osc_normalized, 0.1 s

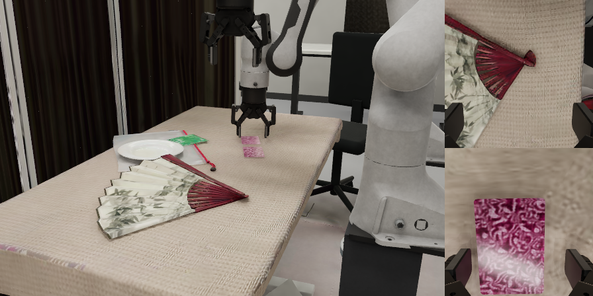R 433 -181 23, 1 -1 -100, -93 -38 -1, 74. L 329 253 304, 0 0 -100, -100 -1 0, 85. Camera -15 1130 422, 37 -88 -31, -92 -39 0

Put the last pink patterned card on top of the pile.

[0.000, 0.000, 0.000, 0.000, 0.000, 0.000, -0.75, 0.000, 0.000, 0.000, 0.000, 0.000, 0.000, -1.00]
